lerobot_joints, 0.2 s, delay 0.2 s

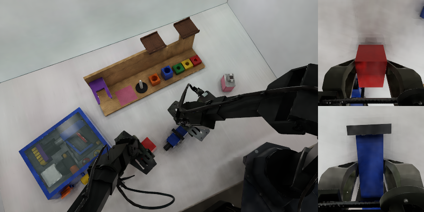R joints 28 20 41 -18 33 121, 275 -174 29, 4 -16 -99, -98 -22 -1, 37. L joints -41 24 31 -20 25 -128, 274 15 40, 5 -22 -97, 97 24 0, 46. Camera 153 15 763, 31 -17 -94, -51 -86 -1
{"right_j1.pos": 27.9, "right_j2.pos": 19.7, "right_j3.pos": 40.5, "right_j4.pos": -17.8, "right_j5.pos": 32.7, "right_j6.pos": 120.8, "right_grip.pos": 55, "left_j1.pos": -41.0, "left_j2.pos": 23.5, "left_j3.pos": 31.2, "left_j4.pos": -20.3, "left_j5.pos": 25.3, "left_j6.pos": -127.6, "left_grip.pos": 68}

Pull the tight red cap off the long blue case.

{"right_j1.pos": 27.9, "right_j2.pos": 19.7, "right_j3.pos": 40.5, "right_j4.pos": -17.9, "right_j5.pos": 32.7, "right_j6.pos": 120.8, "right_grip.pos": 0, "left_j1.pos": -39.4, "left_j2.pos": 25.0, "left_j3.pos": 28.2, "left_j4.pos": -19.0, "left_j5.pos": 26.9, "left_j6.pos": -127.8, "left_grip.pos": 0}
